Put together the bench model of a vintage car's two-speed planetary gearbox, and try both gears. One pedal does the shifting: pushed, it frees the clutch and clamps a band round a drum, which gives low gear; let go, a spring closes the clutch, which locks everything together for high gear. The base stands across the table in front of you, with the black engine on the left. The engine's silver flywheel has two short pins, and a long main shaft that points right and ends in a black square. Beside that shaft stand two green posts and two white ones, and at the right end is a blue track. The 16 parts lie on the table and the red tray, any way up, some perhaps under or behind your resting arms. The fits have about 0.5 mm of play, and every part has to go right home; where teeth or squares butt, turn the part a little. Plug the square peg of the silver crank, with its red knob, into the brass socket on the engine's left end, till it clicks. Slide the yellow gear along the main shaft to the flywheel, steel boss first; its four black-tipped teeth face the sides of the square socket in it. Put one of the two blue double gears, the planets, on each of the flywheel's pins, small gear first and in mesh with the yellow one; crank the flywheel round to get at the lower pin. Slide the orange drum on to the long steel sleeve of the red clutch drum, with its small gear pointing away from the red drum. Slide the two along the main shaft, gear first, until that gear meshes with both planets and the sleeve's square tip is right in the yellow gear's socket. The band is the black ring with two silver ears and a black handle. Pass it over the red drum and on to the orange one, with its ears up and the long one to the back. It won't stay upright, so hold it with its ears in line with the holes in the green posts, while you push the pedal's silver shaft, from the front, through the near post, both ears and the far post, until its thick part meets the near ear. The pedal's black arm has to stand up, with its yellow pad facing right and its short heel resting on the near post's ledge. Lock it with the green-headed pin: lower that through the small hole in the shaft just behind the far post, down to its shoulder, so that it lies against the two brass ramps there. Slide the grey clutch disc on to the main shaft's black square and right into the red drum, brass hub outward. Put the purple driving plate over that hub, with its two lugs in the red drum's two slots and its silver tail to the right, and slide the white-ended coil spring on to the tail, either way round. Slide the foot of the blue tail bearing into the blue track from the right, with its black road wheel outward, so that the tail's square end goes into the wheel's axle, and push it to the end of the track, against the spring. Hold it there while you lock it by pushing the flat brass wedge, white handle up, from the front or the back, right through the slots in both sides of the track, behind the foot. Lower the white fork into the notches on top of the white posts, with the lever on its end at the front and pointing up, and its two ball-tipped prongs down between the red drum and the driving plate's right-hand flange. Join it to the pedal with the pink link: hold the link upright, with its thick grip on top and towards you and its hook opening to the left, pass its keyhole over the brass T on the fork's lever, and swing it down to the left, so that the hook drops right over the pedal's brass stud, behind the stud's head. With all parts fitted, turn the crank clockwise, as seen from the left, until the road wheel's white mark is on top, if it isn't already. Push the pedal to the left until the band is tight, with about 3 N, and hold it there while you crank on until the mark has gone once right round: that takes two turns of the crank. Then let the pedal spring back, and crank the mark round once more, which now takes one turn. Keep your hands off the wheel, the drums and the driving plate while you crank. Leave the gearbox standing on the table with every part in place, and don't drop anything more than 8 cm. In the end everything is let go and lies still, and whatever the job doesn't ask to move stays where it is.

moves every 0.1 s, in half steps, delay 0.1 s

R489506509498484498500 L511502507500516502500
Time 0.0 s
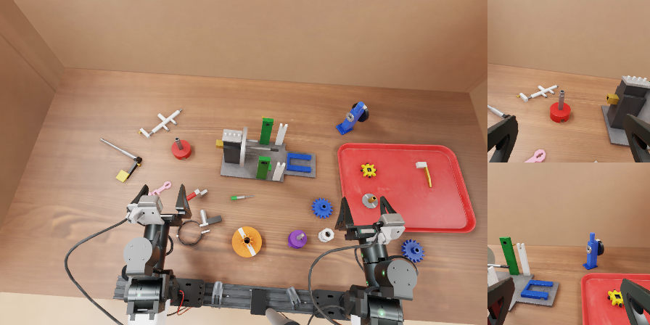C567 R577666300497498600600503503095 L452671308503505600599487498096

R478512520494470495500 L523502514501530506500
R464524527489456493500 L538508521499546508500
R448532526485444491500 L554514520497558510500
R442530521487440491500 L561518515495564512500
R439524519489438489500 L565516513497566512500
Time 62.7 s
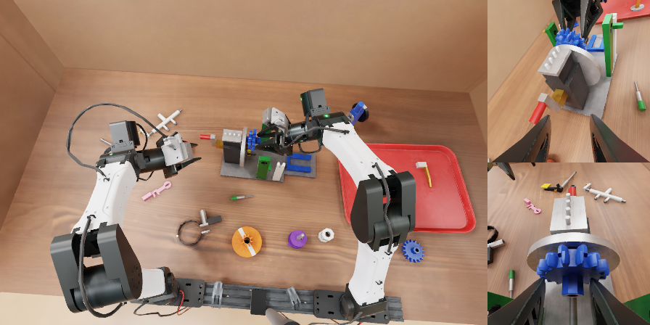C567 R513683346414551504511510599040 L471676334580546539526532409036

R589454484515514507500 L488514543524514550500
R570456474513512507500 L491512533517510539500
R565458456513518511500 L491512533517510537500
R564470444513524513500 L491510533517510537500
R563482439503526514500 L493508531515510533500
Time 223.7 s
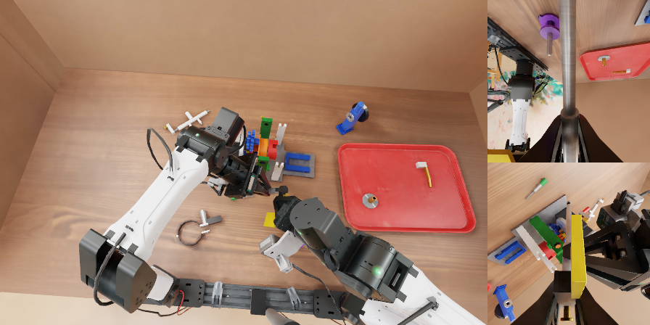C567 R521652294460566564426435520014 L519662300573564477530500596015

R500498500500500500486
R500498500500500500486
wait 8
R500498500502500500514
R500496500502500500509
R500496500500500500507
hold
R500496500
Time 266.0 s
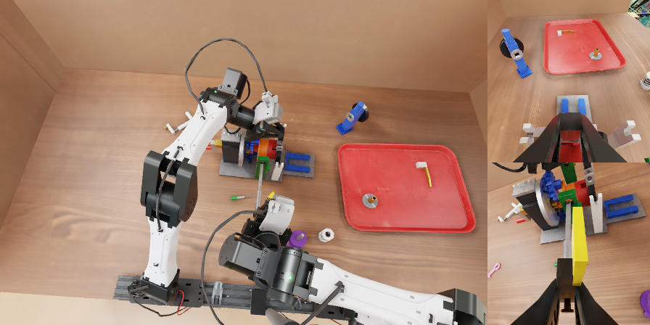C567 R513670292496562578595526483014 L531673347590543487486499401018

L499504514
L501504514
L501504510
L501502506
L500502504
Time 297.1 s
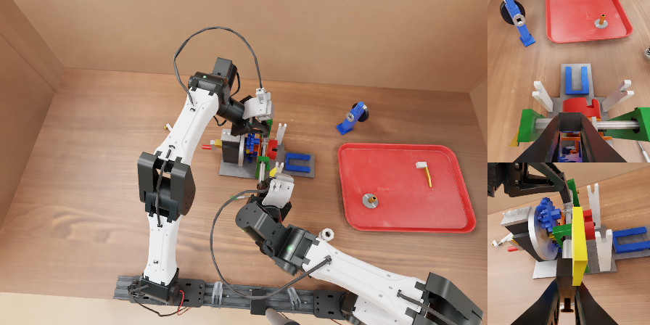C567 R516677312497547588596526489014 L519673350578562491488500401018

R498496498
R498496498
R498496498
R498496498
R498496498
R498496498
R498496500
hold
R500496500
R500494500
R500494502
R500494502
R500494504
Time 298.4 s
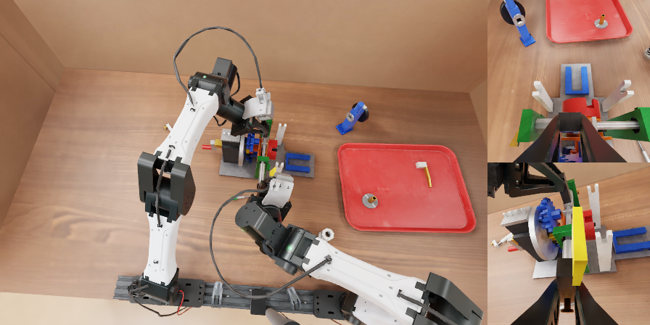C567 R516677312497547588596526489014 L519673350578562491488500401018

R498494504
R499494506
R499494508
R499494510
R499494512
R499494512
R499496512
R499496510
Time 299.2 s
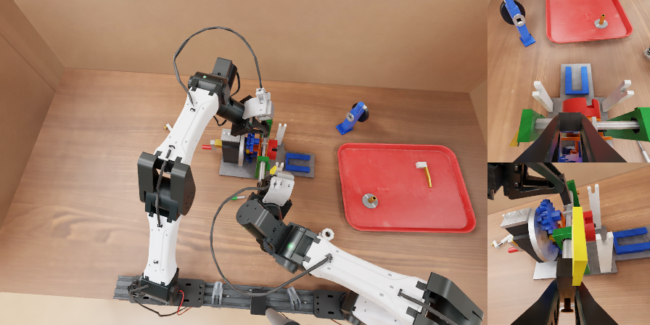C567 R516677313497548588596527489014 L519673350578562491488500401018

R499496508
R499496508
R499496508
R499496508
R499496508
R499496508
R499496508
R499496506
R498496504
R498496500
R498496498
R498494500
R498494500
R498494502
R498494504
R499494506
R499494508
R499494510
R499494512
R499494514
R500494518
R501496516
R500500500
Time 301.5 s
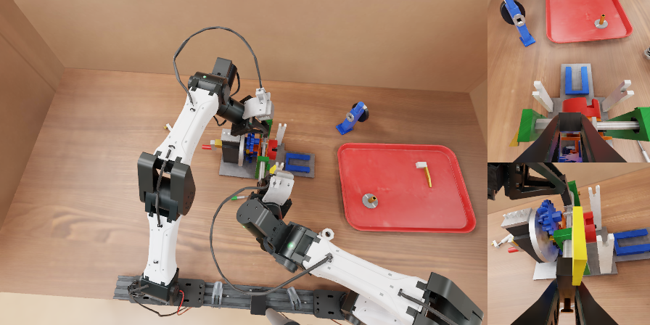C567 R516676314497547588596526490014 L519673350578562491488500401018

R500500500
hold
hold
R502502498
hold
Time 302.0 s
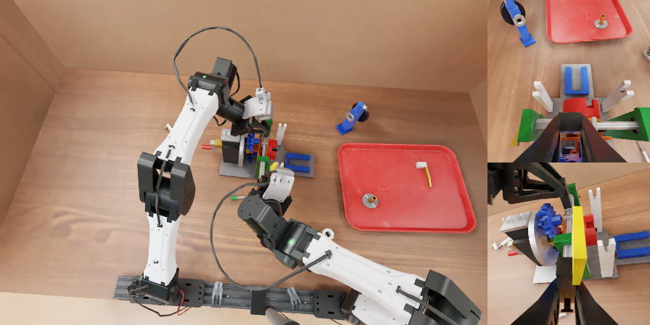C567 R516676315497547588596527489014 L519673350578562491488500401018

R502504504
R505504510500502498490
R505504510
R505504510
R505504514
R505504516
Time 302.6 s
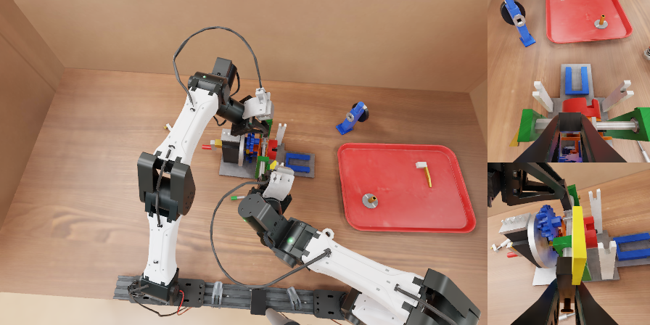C567 R516676317497547588596527489014 L519673350578562491488500401018

R505504516
R505504516
R505502516
R505502516
R505504516
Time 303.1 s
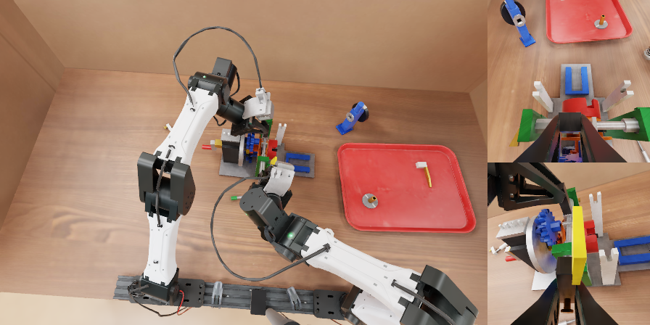C567 R517676319497547588596527489014 L519673350578562491488500401018

R505504516
R505502518
R506504522
R506502526
R500500500500500500490
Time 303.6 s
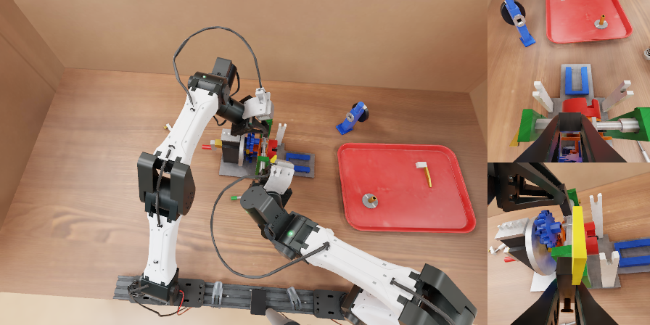C567 R517676320497547588596526490014 L519673350578562491488500401018

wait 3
R500500500 L500500500
R500500498 L500498500
R500500496502502500490
R499502494 L500496500
R501502494 L500494500
R504502496 L500494500
R504502500 L500494500
R504502502 L500494500
R504502504 L500494502
R505502508 L500496502
R503502508 L500496502
R503502510 L502496500
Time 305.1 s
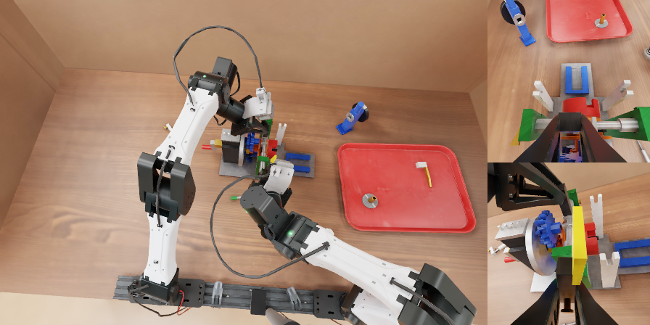C567 R517676320497547588596525490014 L519673350577563491488500401018

R503502514 L502496500
R503502514
R501500510
R501500508
R500500504
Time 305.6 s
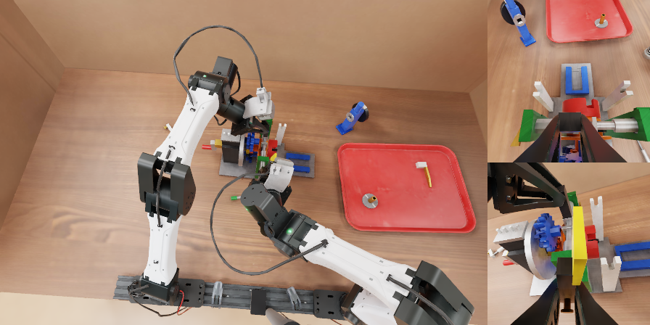C567 R517677322498546589596526490014 L520673350577563491488500401018

hold
hold
hold
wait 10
L502498500500500498524
L502498500500500498524
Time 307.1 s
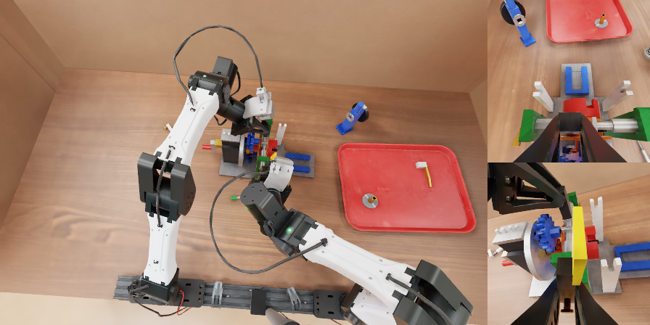C567 R517676322498546589596525489014 L520673350577563491488500401021

L500502500500500500516
L496510500
L494512502
L494512502
L494512502
L494510502
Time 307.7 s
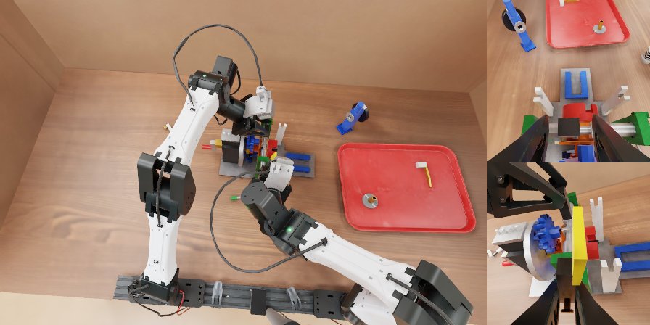C567 R517676323498546589596525489014 L520671350579561490488500401040

R500500504 L488504501
R501500508 L482496502
R503500512 L468484503
R503500516 L460474505
R503502514 L471478508
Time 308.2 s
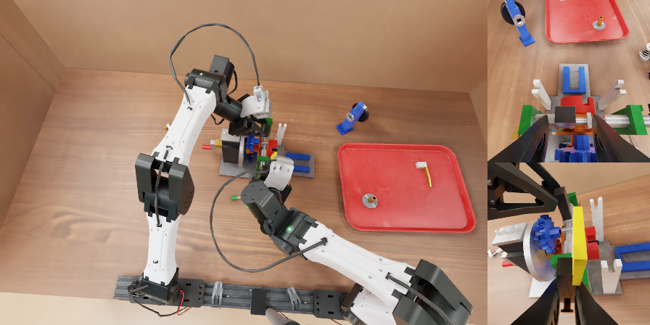C567 R517676323498546589596526489014 L517670349577562490489498401040

R503502514 L477484508
R503500512 L482488504
R503500510 L480490504
R503502510 L482492505
R501500510 L484496505
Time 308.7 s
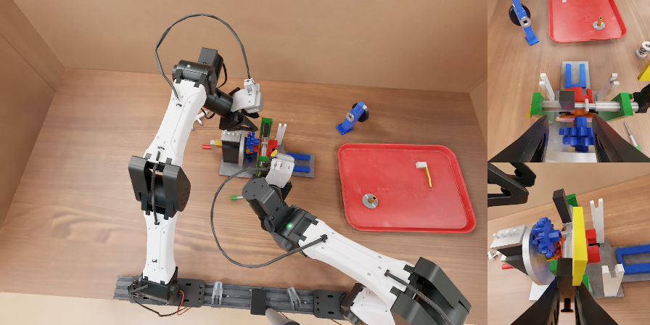C567 R517677325497546589596526489014 L512665350577563492490500401040

R503502508 L490500503
R503500510 L496504502
R503502514 L500504500
R504502518 L500504500
R504502518 L500506500
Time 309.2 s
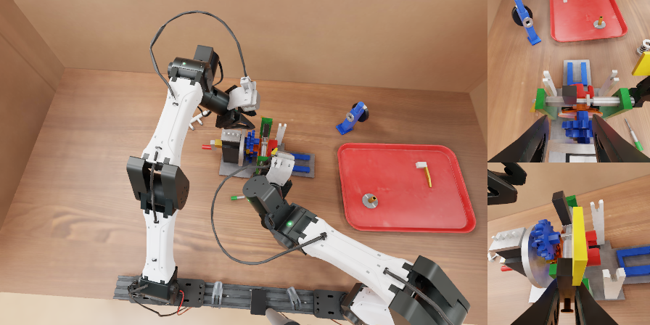C567 R517677326497546589596527489014 L510664351577563492489501401040

R503502514 L500506502
R503502508 L500506502
R502502506 L502502500
R502502506
R502502506 L502496498
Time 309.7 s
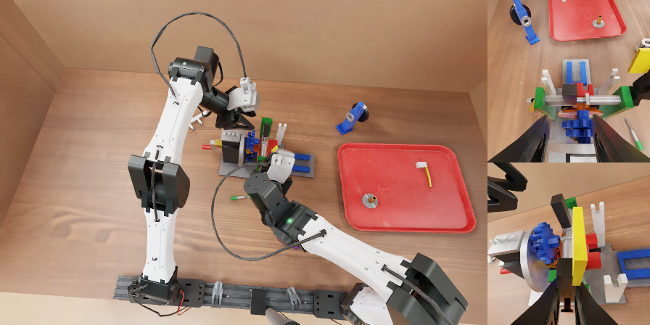C567 R517677328497546589596527489014 L510665351578563491488501401040

R502502504
hold
hold
hold
R502502502502500502490
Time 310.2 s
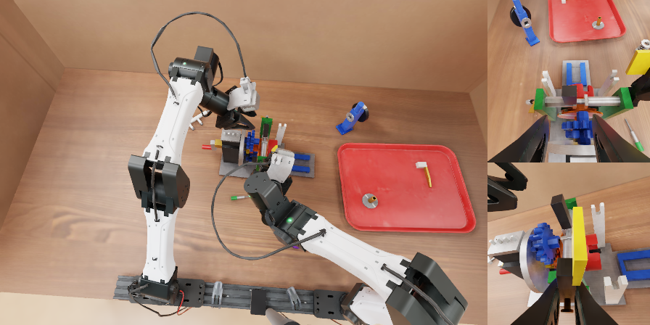C567 R518677328497546589596526489014 L510665351578562491488501401040

R502502500503500508490
R504502500503500512490
R500500500500500500490
hold
R500498498
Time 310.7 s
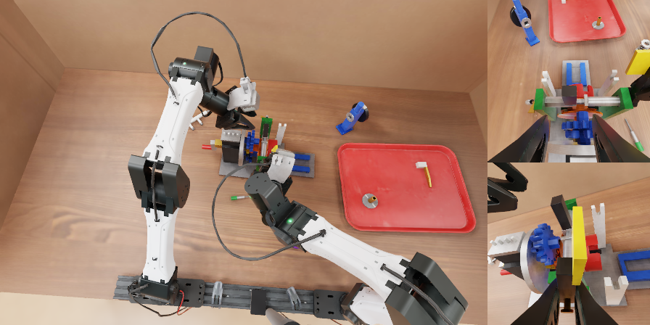C567 R518677328497545589596527489014 L510665351578562491488501401040

hold
R500496496
R501496494
R501496494
R501496492501500506490 L475496490498484500500
R501498492501500510490 L452494482498468500500
R503498490501500512490 L431482470496454500500
R505500490501500516490 L423466466496446502500
R503500490501500516490 L425468464494444502500
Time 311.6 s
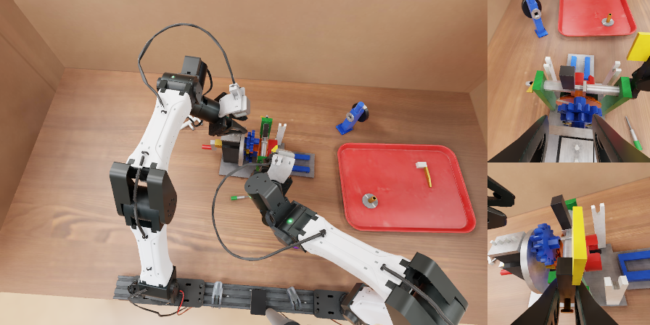C567 R518677328497545589596527490014 L503666349579561503502502400040

R503500490501500514490 L425484466488444501500
R503500490499500512524 L423496468486442501500
R503498490499500510524 L421500472486442501500
R503502488499500508518 L423496472488442501500
R505508486 L424494474490442501500
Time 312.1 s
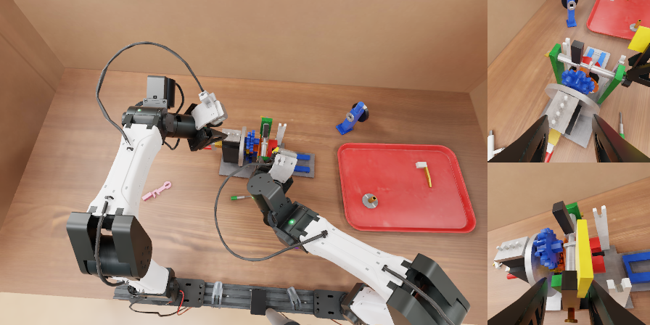C567 R517675328495543590594533490036 L488663342574561529536501407040

R504508474 L422496474492440501500
R501504464496496498500 L420498475492440501500
R501486444 L420500475492440501500
R502474428 L420500477492442501500
R503480446 L441502485494456502500
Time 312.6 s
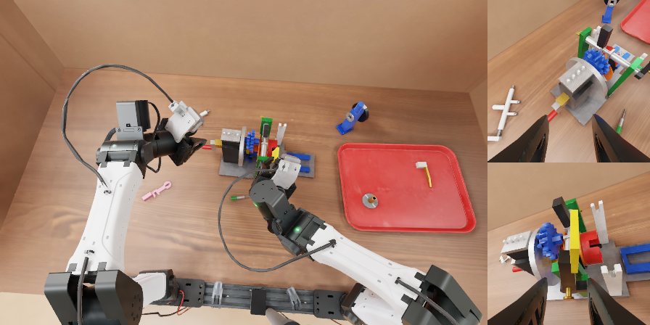C567 R518674324493544589593535490036 L475660337562561550563499422040

R500482472499496484500 L439502485494456502500
R495492488493488468500 L432504484496452502500
R480482498495476460500 L420502477496444500500
R463464509497468462500 L416498475498440500500
R459476509494462458500 L414498475496440500500
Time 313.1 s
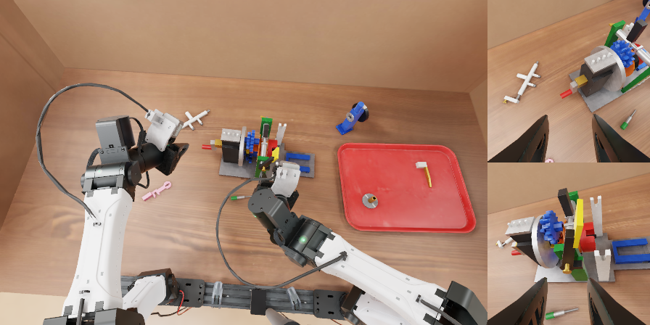C567 R518671316491549587597524496036 L462659332543563565584498446040

R459492509492460454500 L412502477496440502500
R459510509488460453500 L412504475496440502500
R461514513488460453500 L411506471494438501500
R463518513488462455500 L411504471496438500500
R463520513486460455500 L409504470494438501500
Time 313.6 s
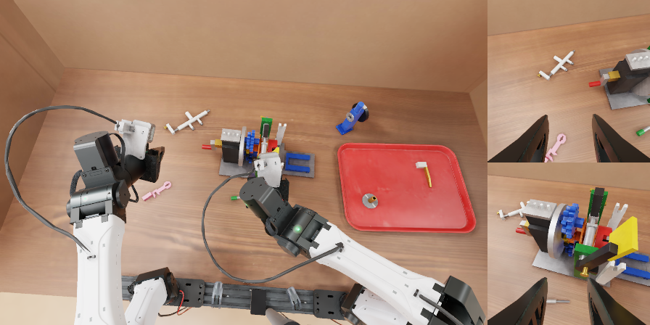C567 R512669317486557581599503515036 L448657327522563575597498474040

R463526511486460455500 L409508468494438501500
R463528511486460457500 L409508466494438501500
R467530509485458459500 L409508464494438501500
R469532509485458459500 L409506464494436501500
R469532509485456461500 L409506464496436500500
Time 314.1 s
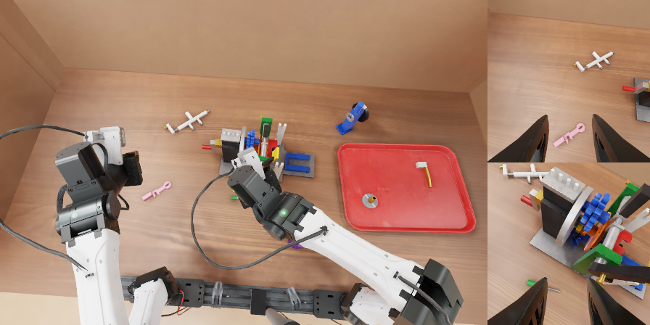C567 R507675318485571569589479540036 L431656321492564576599497512040

R468534507483456463500 L408502462496436500500
R470536505483454463500 L433500469498452502500
R470534505481454465500 L458498479500470502500
R470536503481452467500 L475496488500482504500
R472536502481452469500 L481494492500486504500
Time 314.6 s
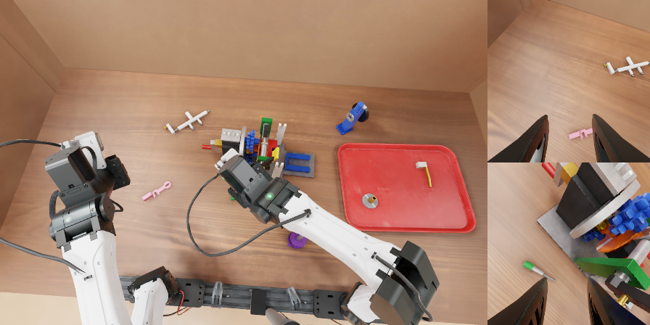C567 R504681318487582556570468564036 L420657317474566570593497537040

R474538498480450472500 L485494493500488504500
R474540498478450472500 L487494493500490504500
R476540496478448474500 L490494495502492504500
R476540496478448478500 L494496497
R477540492476446480500
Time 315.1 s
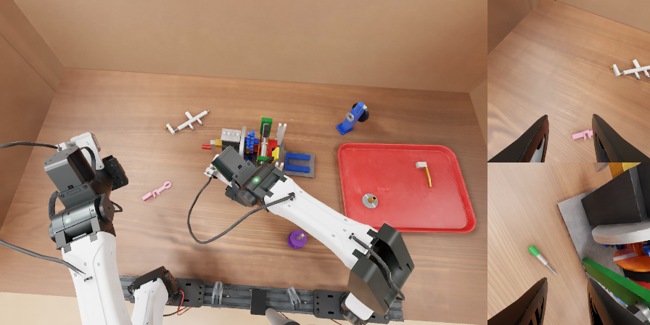C567 R501688317489591540545469584036 L419656316470566569591498541040

R477540492474446480500
R477540490474446482500
R479542490475446484500 L502502502
R483532491481460492500 L502504502
R483528491481462494500 L502504502
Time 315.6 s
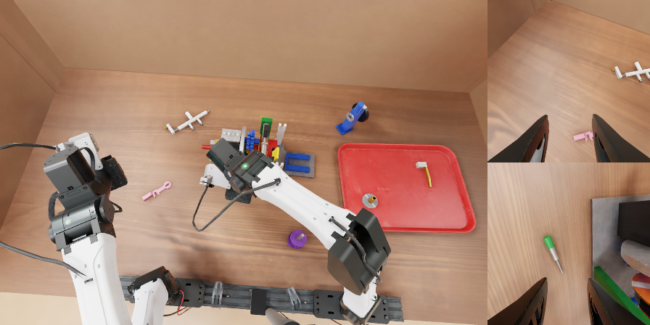C567 R499694315491597522516479597036 L418656316469565569590498543040

R485526491481464494500 L502504500
R485528491481464494500 L502504500
R489528493486472495500
R489526493484472495500
R489526491484472497500
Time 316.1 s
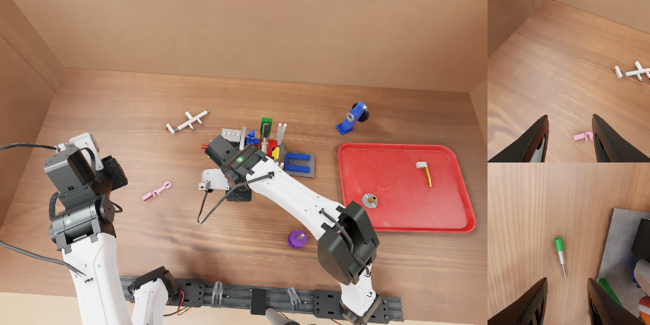C567 R498697314491599512499488599036 L418656316469565569590498543040

R489528491482470498500
R491528489482472496500
R491522493486478497500
R490518497492484499500
R494516499494490501500
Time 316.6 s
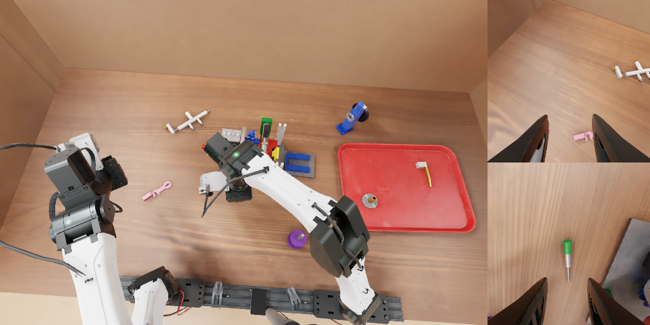C567 R497699312492600503487496599036 L418656316469565569590498543040

R494516499494492499500
R496516498494494499500
R496516498494494499500
R498514498496494498500
R498508498
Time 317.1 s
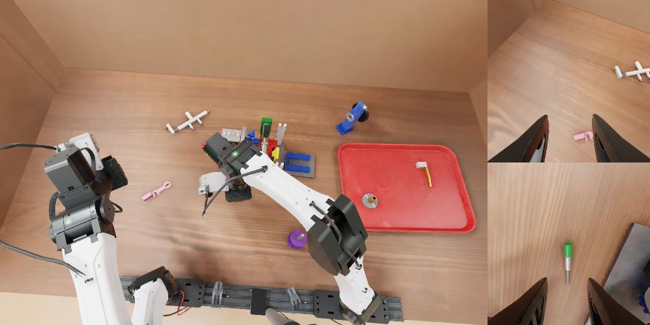C567 R496700312492600502484497599036 L418656316469565569590498543040

hold
hold
hold
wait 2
R498526500
R496546502
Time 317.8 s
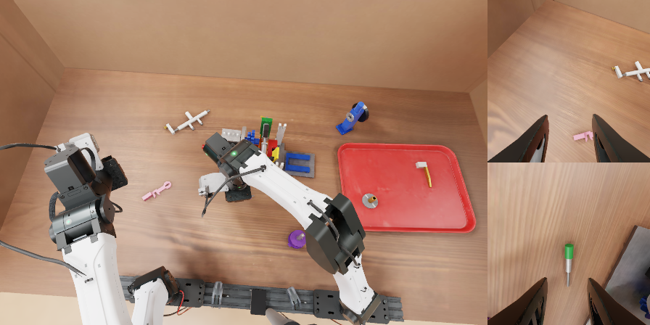C567 R496701312492600501482498598036 L418656316469565569590498543040

R500556498498502496500
R507562489493502493500
R507556487496502494500
R505548488
R507540485
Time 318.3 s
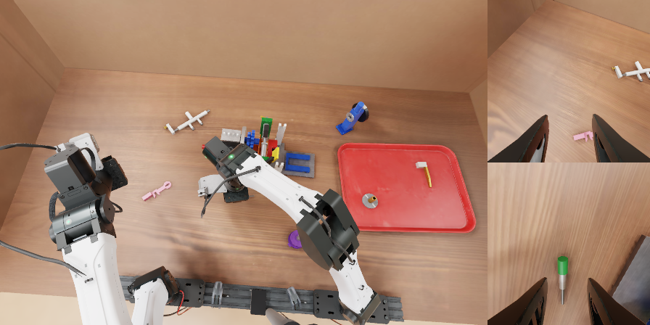C567 R495708314492600501482497598036 L418656316469565569590498543040

R507536487496502494500
R509532487496502494500
R507530489
R505530490
R505532488
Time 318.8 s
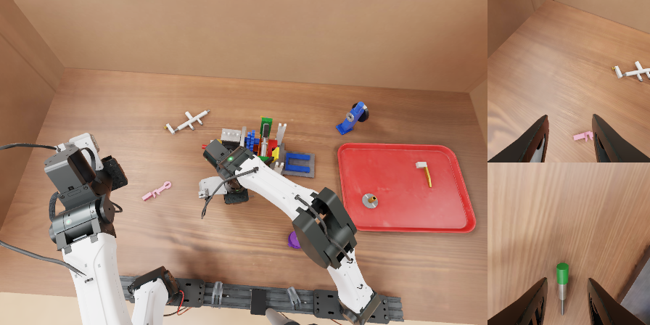C567 R495712314492600501482498598036 L418656316469565569590498543040

R507532485
R509526485
R509520487
R507518487
R507518487
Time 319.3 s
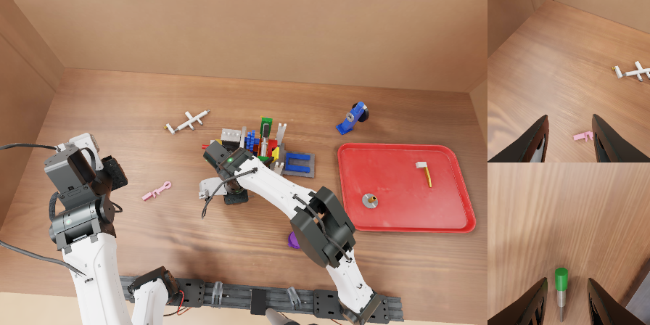C567 R495714314492600501482498598036 L418656316469565569590498543040

R507518487
R507514489
R501506494
R500502496
hold
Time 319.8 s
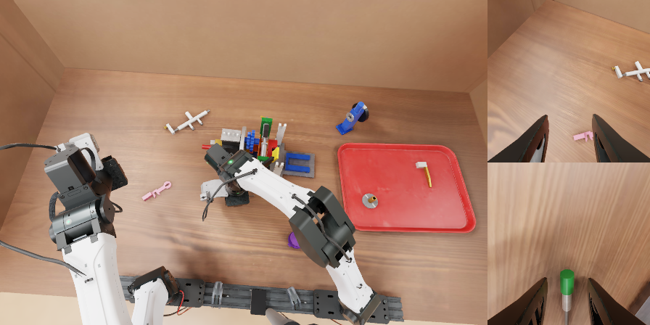C567 R496716313494600499483500599036 L418656316469565569590498543040

hold
hold
hold
hold
R500500500502500500463
R500500502502500500463
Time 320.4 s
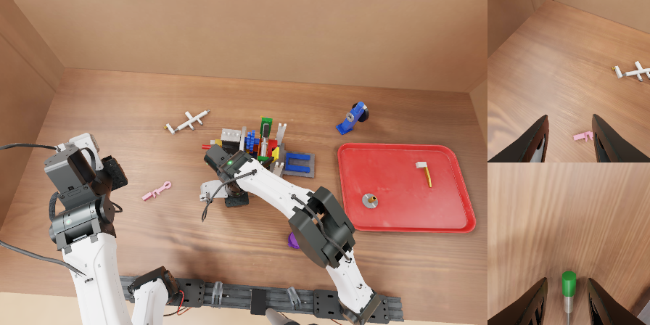C567 R495716312494600499483500599025 L418656316469565569590498543040

R502498502502500500487
R502498502500500500489
R502498500500500500489
R502498500500500500489
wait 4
R502470500 L518506502506516498500
R502440498 L537512505512530495500
R495412510502504506490 L549514506512538495500
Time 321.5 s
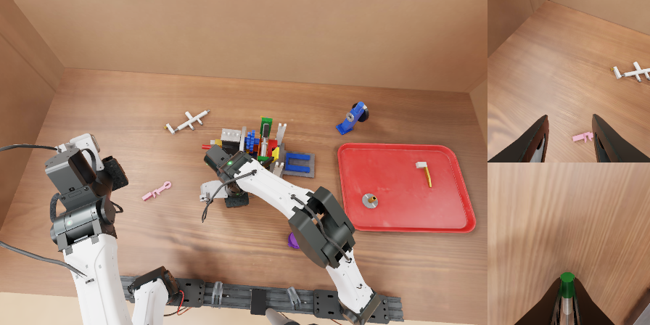C567 R495717312494600499483500599011 L418656316469565570591498542040

R475386534511508517490 L551512508512540495500
R468370547516512523490 L549510510512540497500
R473392536514510521490 L535508507508530497500
R474398548514516527490 L537508505508532497500
R475400556513522531490 L541508507510536499500
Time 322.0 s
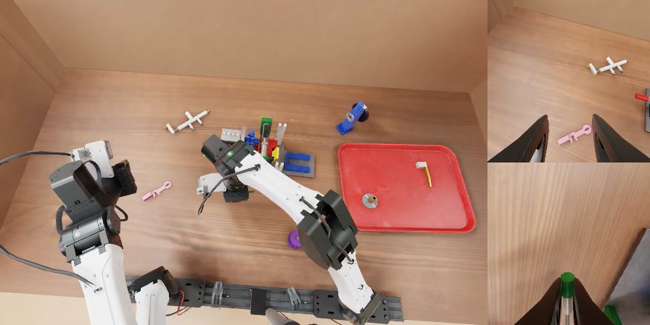C567 R495705313495600499486501599011 L426659317486559579597492523040

R475402558513524533490 L543508506512536499500
R475392558513526537490 L547508506512538497500
R477388556513526537490 L549508504514540497500
R476384554513524537490 L547508504514538497500
R479376556515524541490 L550508504514540497500
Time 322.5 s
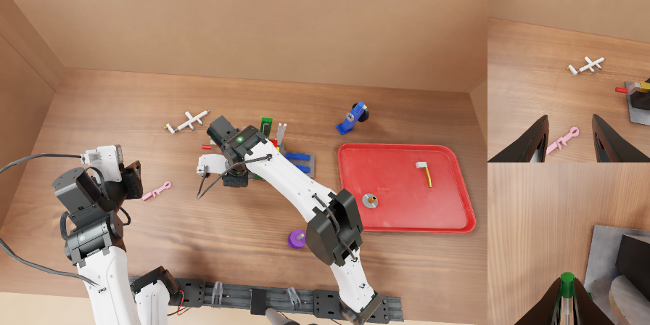C567 R493694323482598506501494600011 L433662318504553585599488503040

R485372555515524541490 L550508504514540497500
R486374551515522541490 L548508502514538497500
R489372557518524545490 L550508502514542497500
R489372561518524547490 L554510503516544497500
R492386549513520541490 L546510502514538497500
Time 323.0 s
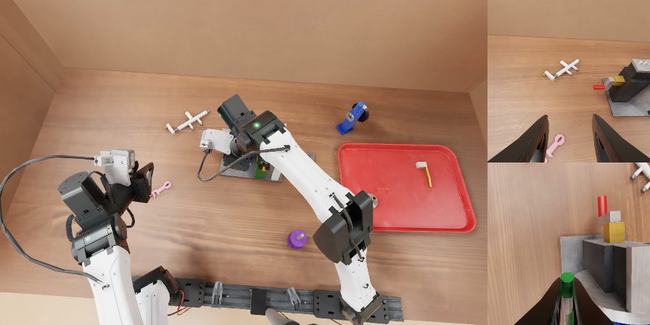C567 R492683332468593516516489598011 L441663319521546586598486483040

R495390555516520543490 L552514500514542495500
R493392561518522547490 L558514501516546495500
R500398568518526551490 L566516502518552495500
R508414566514526551490 L570518500517554493500
R517432559510524549490 L574516498519558492500
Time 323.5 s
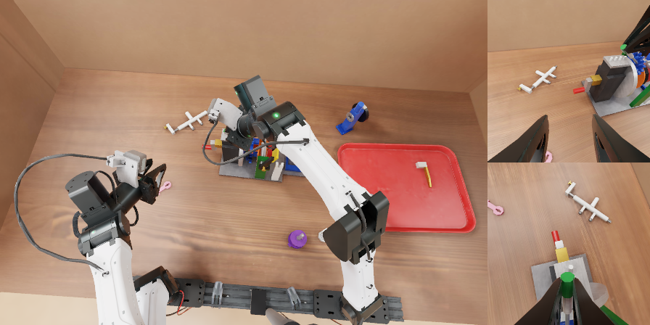C567 R491669349448578535537483591011 L449666321544536582590487457040

R523442554508522549490 L576514496519558492500
R530440548508520549490 L576514494521558492500
R536430545510518551490 L574512492521556492500
R543422537512514551490 L571514490521556492500
R549418530514512553490 L569514490521556492500
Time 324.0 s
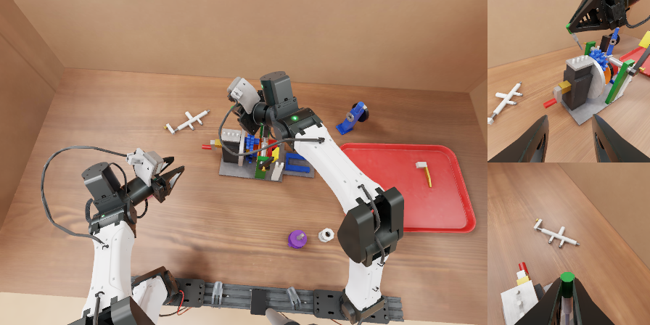C567 R496664363436555553556488582011 L462670322570525567571491430040

R556418519514508551490 L569512490523556490500
R561420511514506551490 L566506494525556492500
R568420494516502549490 L546494494522540494500
R575422480518500549490 L524480500522524496500
R552436476511496535490 L510474501520514496500
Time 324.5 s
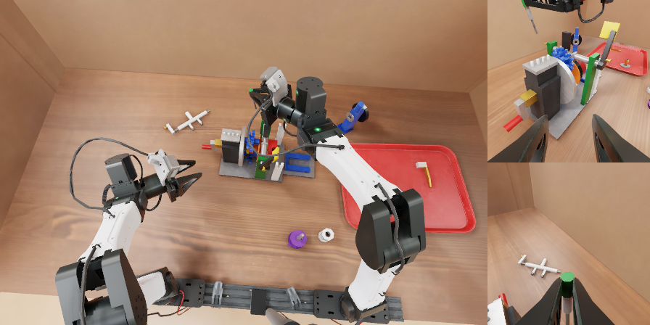C567 R507656370429527564566494575011 L472676321587518547549492413040

R550454472511494533490 L506478501512510497500
R550464472517494533490 L506484499508510497500
R544476474512494527490 L504486502506508498500
R529496484501496516490 L502486504508506497500
R509500487501496510490 L502492502
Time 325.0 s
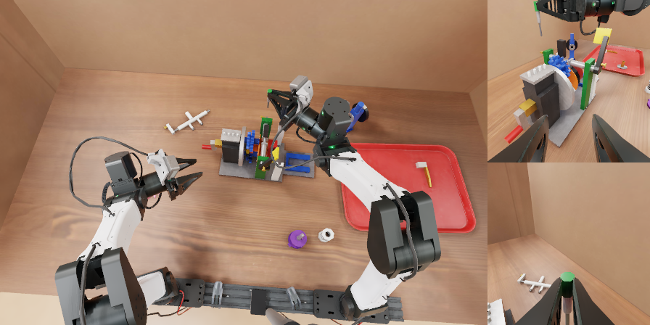C567 R519653367426503567567500574011 L473674321589514544544498410040

R501504490502496506490 L502496502
R502508496
R502512500
R500514502
R500520502
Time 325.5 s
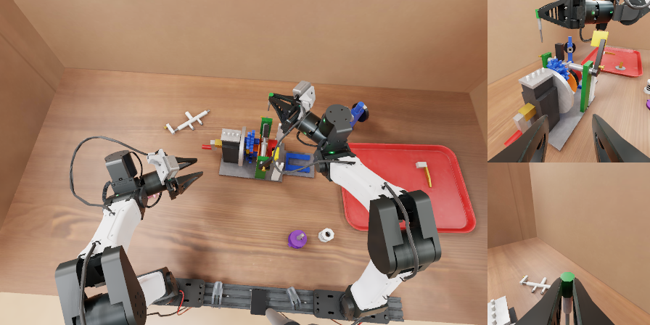C567 R520654366426499567567501574011 L474673321590513542543499410040

R500524504
R500524504
R500522504
R500516504
R500510504
